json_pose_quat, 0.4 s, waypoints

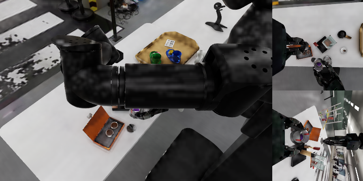R 324 134 107, 67 64 -39, 69 -72 0, 56. L 452 208 191, 0 -4 -100, -100 2 0, 7. Camera 5 535 918, 38 -48 -79, -78 -62 0
{"right": {"position": [0.324, 0.134, 0.107], "rotation": [0.207, -0.774, -0.308, -0.512], "gripper": 0.056}, "left": {"position": [0.452, 0.208, 0.191], "rotation": [0.012, 0.699, -0.715, 0.013], "gripper": 0.007}}

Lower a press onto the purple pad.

{"right": {"rotation": [0.210, -0.773, -0.312, -0.511], "gripper": 0.015}, "left": {"position": [0.385, 0.160, 0.207], "rotation": [0.015, 0.609, -0.793, 0.013], "gripper": 0.000}}
